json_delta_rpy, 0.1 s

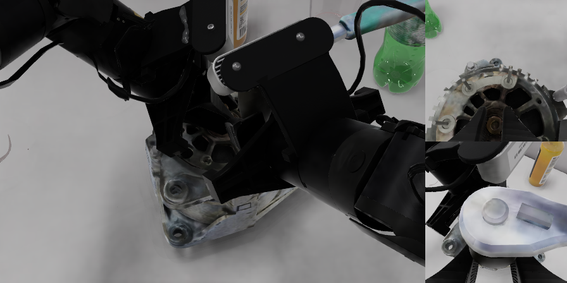R 320 -27 233, 64 39 -66, 53 -85 2, 25. L 385 0 153, 2 -62 -79, -100 -3 -1, 14. Camera 3 -2 703, 54 2 -84, 2 -100 -1

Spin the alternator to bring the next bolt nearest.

{"right": {"position": {"x": -0.6, "y": -1.3, "z": 0.6}, "grip": 0.00}, "left": {"grip": 0.00}}
